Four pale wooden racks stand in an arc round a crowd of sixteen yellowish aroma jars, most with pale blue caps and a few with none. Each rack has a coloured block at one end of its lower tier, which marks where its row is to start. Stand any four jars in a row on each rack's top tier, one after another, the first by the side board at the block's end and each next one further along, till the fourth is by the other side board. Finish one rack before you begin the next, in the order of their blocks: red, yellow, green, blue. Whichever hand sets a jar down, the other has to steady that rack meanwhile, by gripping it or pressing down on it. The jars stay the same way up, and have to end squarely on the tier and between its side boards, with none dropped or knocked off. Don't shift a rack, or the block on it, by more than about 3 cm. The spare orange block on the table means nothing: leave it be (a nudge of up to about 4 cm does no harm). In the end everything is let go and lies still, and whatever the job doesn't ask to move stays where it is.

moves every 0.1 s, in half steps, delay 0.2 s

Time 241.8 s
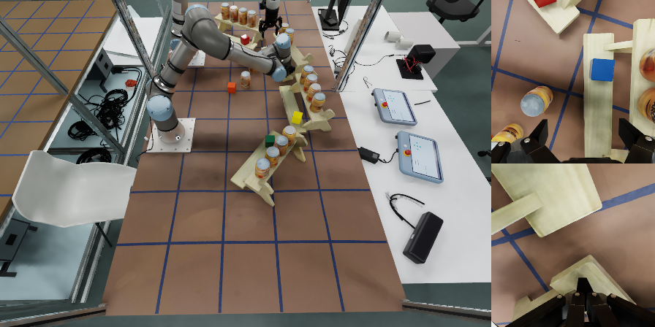C561 R566741552521593530407510534000 L534707594499600500594501534088

R498506498 L367640436
R498506500 L393604454
R498506500 L428566471
R498506500 L456538483
R498506500 L478518490
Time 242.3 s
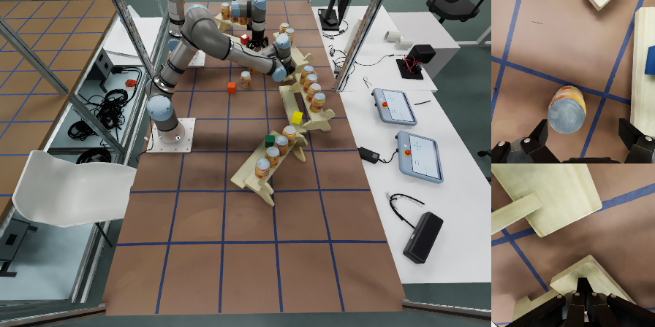C561 R566741552521593530407510534000 L514729584499600500594501534088

R498506500 L490508496
R498506498 L496504498
R498506498
R498506498
R498506500
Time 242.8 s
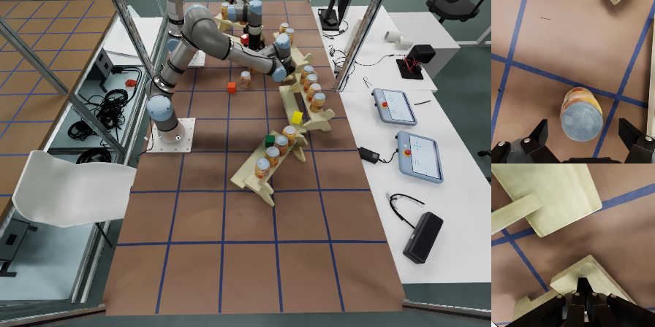C561 R566741552521593530407510534000 L512731584499600500594501534088

R498506500
R498506500 L500522500
R498506500 L500562500
R498506500 L500584500
R498506500 L498576500
R498506498 L498554500
R498506498 L498532500
R498506498 L500516502
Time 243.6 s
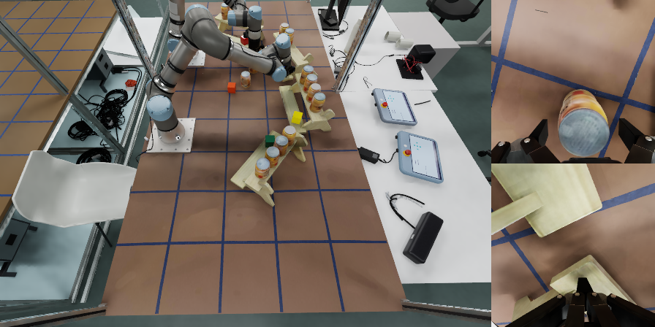C561 R566741552521593530407510534000 L512739584500600500594500534088

R498506500 L500508502
R498506500 L500506502
R498506500
R498506500
R498506500
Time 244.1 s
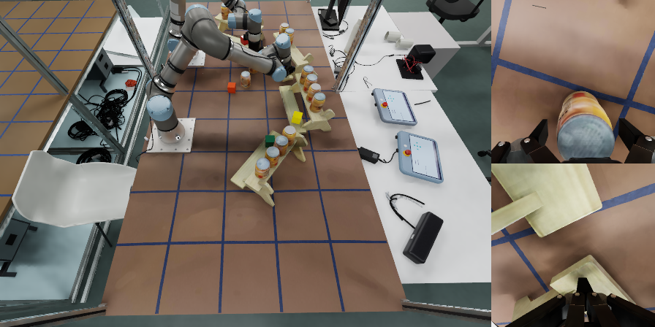C561 R566741552521593530407510534000 L512741584500600500594500534088

R498506500
R498506498
R498506498
R498506498 L500496500500500498460
R498506500 L500496498500500498460
R498506500 L500494498500500498460
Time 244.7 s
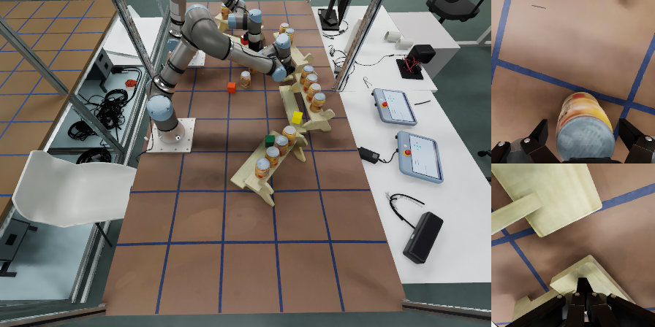C561 R566741552521593530407510534000 L512742584499600500594500534088

R498506500 L500490498
R498506500 L502480498500500500460
R498506500 L504468498500500500460
R498506500 L524432496500500500460
R498506498 L546400493500500500460
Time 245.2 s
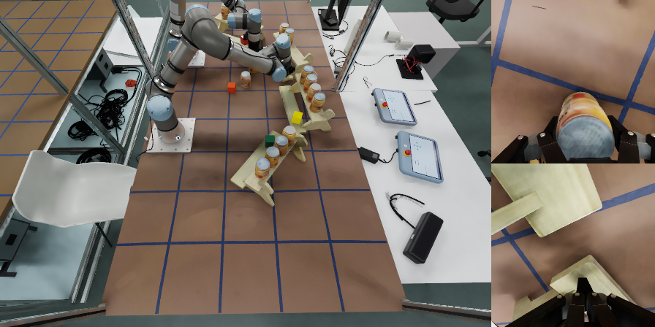C561 R566741552521593530407510534000 L512740584500600500594500534065

R498506498 L572380489
R498506498 L590368487
R498506500 L606368484
R498506500 L616370482
R498506500 L624378482
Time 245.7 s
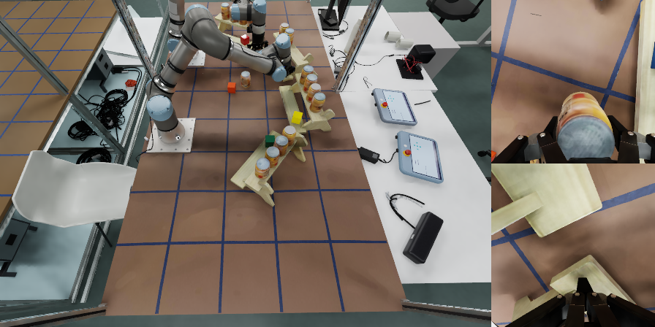C561 R566741552521593530407510534000 L523723582500600500594500534065

R498506500 L630382480
R498506500 L626392480
R498506500 L622402480
R498506498 L592428485
R498506498 L562452489
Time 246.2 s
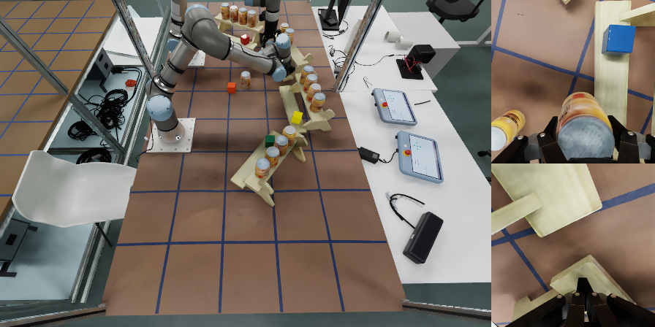C561 R566741552521593530407510534000 L540707580500600500594500534065

R498506498 L534474493
R498506500 L518486496
R498506500 L508494498
R498506500 L504496498
R498506500
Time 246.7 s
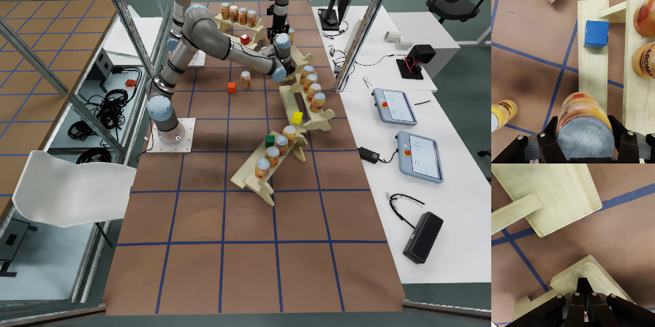C561 R566741552521593530407510534000 L547701579500600500594500534065

R498506500
R498506498
R498506498 L496502500
R498506498
R498506500
R498506500
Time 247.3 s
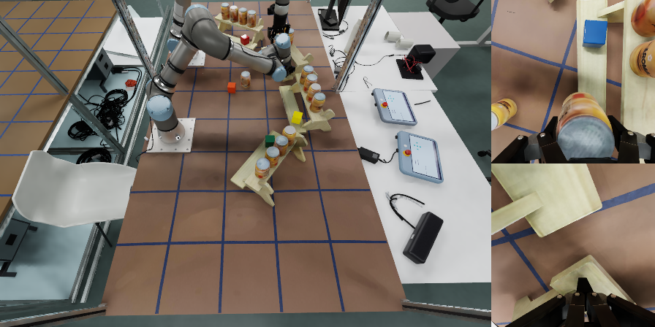C561 R566741552521593530407510534000 L547701579499600500594500534065

R498506500
R498506500
R498506500
R498506500 L520500508
R498506498 L566506523
R498506498 L625514548
R498506498 L671528571
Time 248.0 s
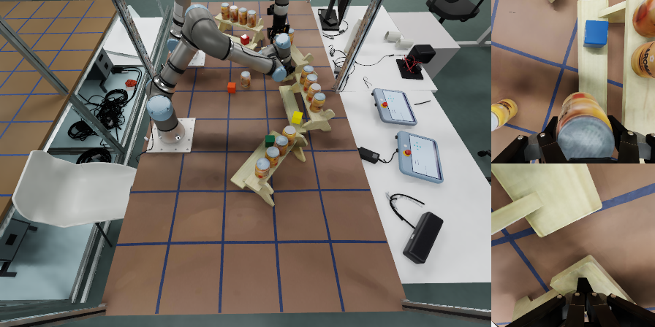C561 R566741552521593530407510534000 L548701579500600500594500534065

R498506500 L685538585
R498506500 L661538580
R498506500 L615530558
R498506500 L571522539
R498506500 L538514521
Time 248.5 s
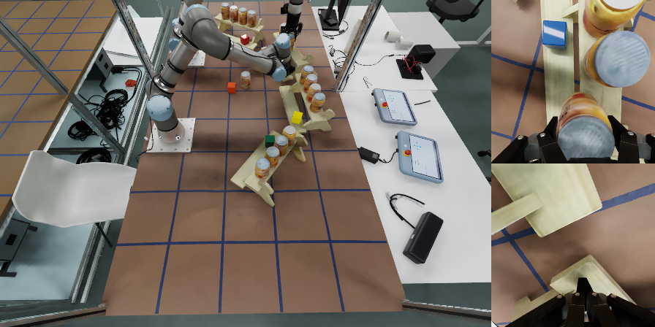C561 R566741552521593530407510534000 L573706590500600500594500534065

R498506500 L518508512
R498506498 L508506506
R498506498 L504504502
R498506498
R498506500
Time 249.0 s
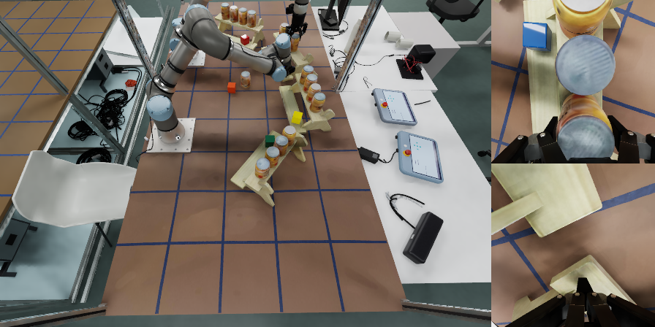C561 R566741552521593530407510534000 L577707592500600500594500534065

R498506500
R498506500
R498506500
R498506500 L500502500
R498506500
R498506498 L500504500
R498506498 L500506502
R498506498 L500508502
R498506500 L500508502
R498506500 L500508500
R498506500 L500508500
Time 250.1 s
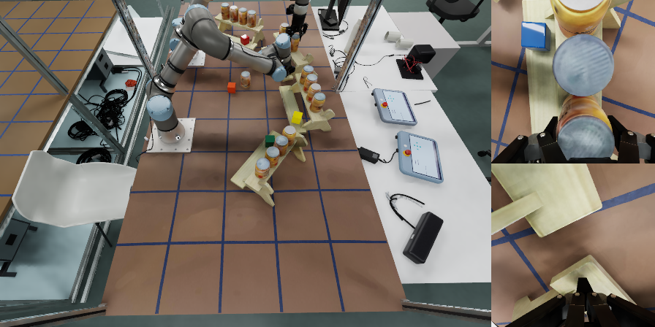C561 R566741552521593530407510534000 L577708592500600500594500534065

R498506500 L500506500
R498506500 L498506500
R498506498 L498506500
R498506498 L498508500
R498506498 L500500500
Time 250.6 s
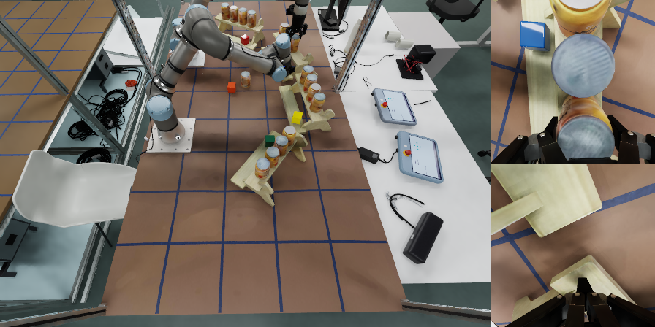C561 R566741552521593530407510534000 L577708592500600500594500534065

R498506500
R498506500 L500498500
R498506500 L498496500
R498506500
R498506500 L498496500500500500524
R498506498 L500494500500500500524
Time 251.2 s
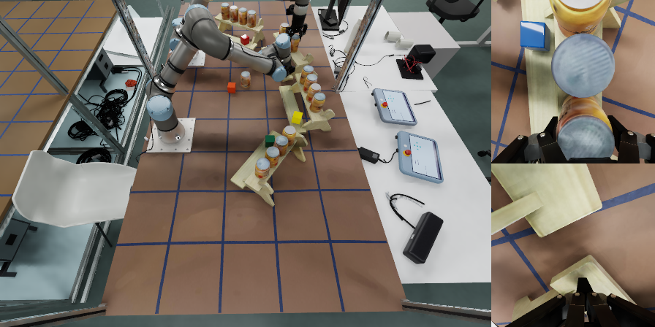C561 R566741552521593530407510534000 L577708592500600500594500534065

R498506498 L498478500500500500524
R498506498 L498464502500500500524
R498506500 L484424508500502498522
R498506500 L470390514500502498505
R498506500 L446370525500504498500
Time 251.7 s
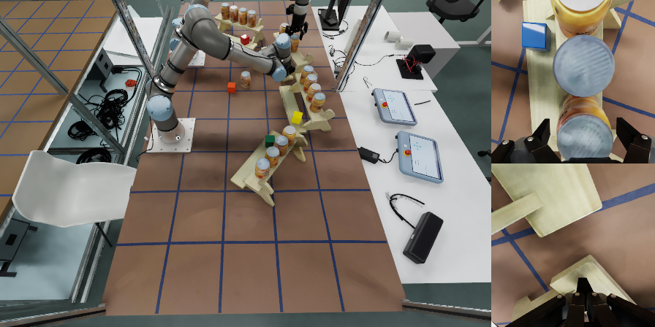C561 R566741552521593530407510534000 L576704592499600500594500534088

R498506500 L426360533500506500500
R498506500 L413370539500508500500
R498506500 L405384543500508500500
R498506498 L425418535500508500500
R498506498 L446446523
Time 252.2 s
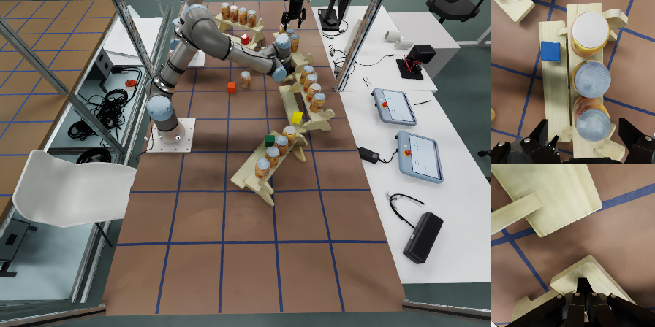C561 R566741552521593530407510534000 L567687596500600500595500531088

R498506498 L468470512
R498506500 L482484506
R498506500 L490492504
R498506500 L494496502
R498506500 L498496502
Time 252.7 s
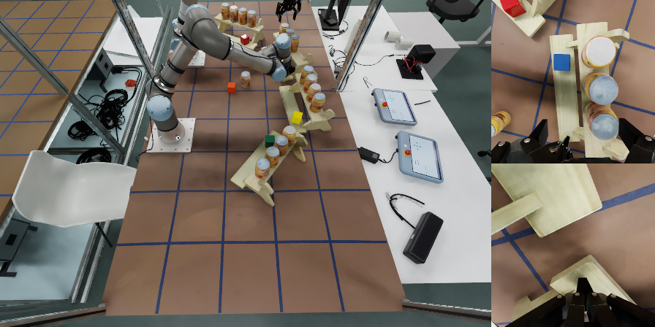C561 R566741552521593530407510534000 L561680599500600500596500529088

R498506500 L500498500
R498506498
R498506498
R498506498 L498508490
R498506500 L485528462500502500500
R498506500 L463558423500506500500
R498506500 L432594375500510500500
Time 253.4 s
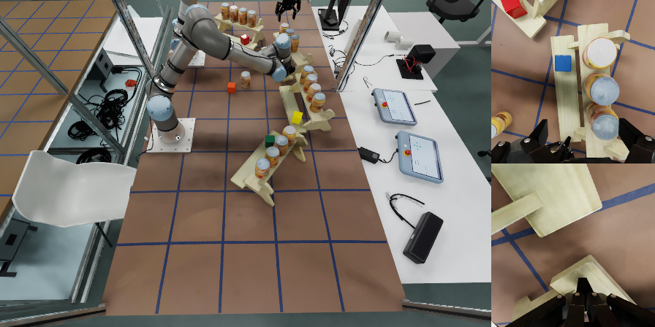C561 R566741552521593530407510534000 L560680599500600500596500529088

R498506500 L397626336500514500500
R498506500 L359654308500518500500
R498506498 L380626346500514500500
R498506498 L350638340500516500500
R498506498 L322646343500516500500
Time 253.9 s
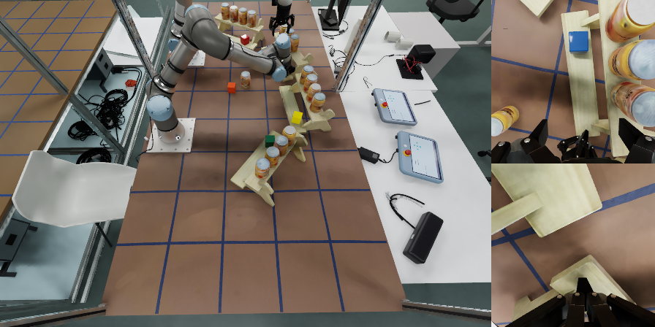C561 R566741552521593530407510534000 L547697577500600500597500523088

R498506500 L352618378500514500500
R498506500 L324626379500514500500
R498506500 L310624389500516500500
R498506500 L298624399500516500500
R498506500 L309612415500514500500
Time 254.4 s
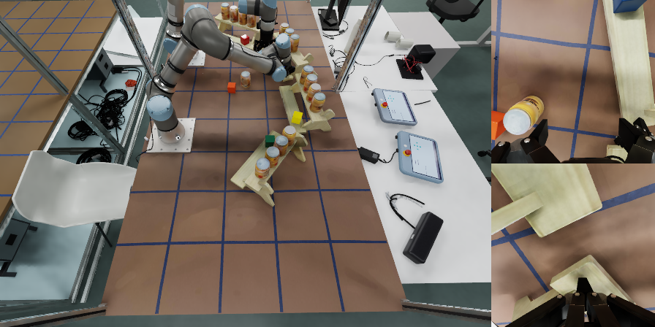C561 R566741552521593530407510534000 L523716557500600500599500515088

R498506498 L345588440500512500500
R498506498 L395558464500508500500
R498506498 L438534479
R498506500 L468518490
R498506500 L484510494
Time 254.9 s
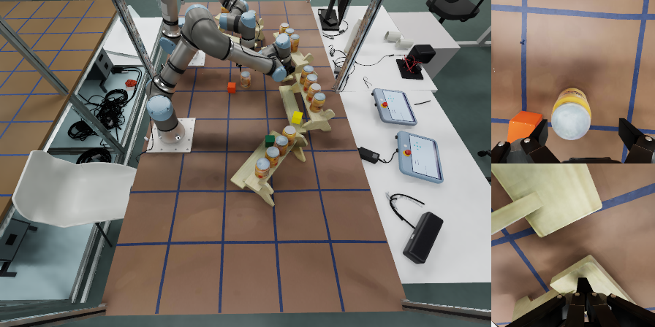C561 R566741552521593530407510534000 L500730547500600500600500509088

R498506500 L492504498
R498506500 L496502498
R498506500
R498506498
R498506498
